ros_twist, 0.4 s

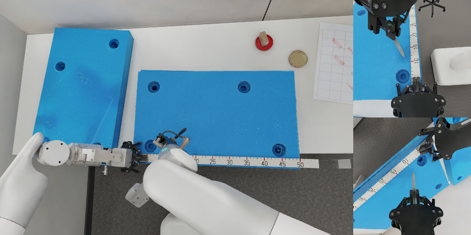R 523 92 218, 31 13 -94, 56 78 29, 8. L 485 189 143, -1 -70 -71, -100 3 -1, 2. Camera 460 4 894, 19 11 -98, 0 -99 -11

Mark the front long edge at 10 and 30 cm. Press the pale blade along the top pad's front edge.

right_twist: {linear: {x: -0.014, y: 0.000, z: -0.032}, angular: {x: 0.00, y: 0.00, z: 0.00}}
right_gripper: {position: 0.000}
left_twist: {linear: {x: 0.000, y: 0.000, z: 0.000}, angular: {x: 0.00, y: 0.00, z: 0.00}}
left_gripper: {position: 0.003}
